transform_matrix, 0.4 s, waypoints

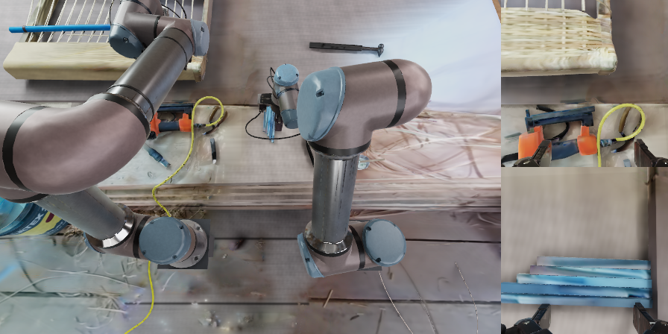R 514 -49 -9, 3 0 -100, 100 -5 3, 88. L 569 331 250, 2 0 -100, -4 -100 -1, 87. Camera -35 57 999, 32 1 -95, 1 -100 0
right matrix: 0.045 0.999 0.027 0.514 0.999 -0.045 0.000 -0.049 0.001 0.027 -1.000 -0.009; gripper: 0.088
left matrix: 0.999 -0.041 0.023 0.569 -0.041 -0.999 0.004 0.331 0.023 -0.005 -1.000 0.250; gripper: 0.087

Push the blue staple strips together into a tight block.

right matrix: 0.038 0.999 0.024 0.511 0.999 -0.038 0.002 -0.051 0.003 0.024 -1.000 0.016
left matrix: 0.999 -0.040 0.021 0.568 -0.040 -0.999 0.003 0.331 0.021 -0.004 -1.000 0.250
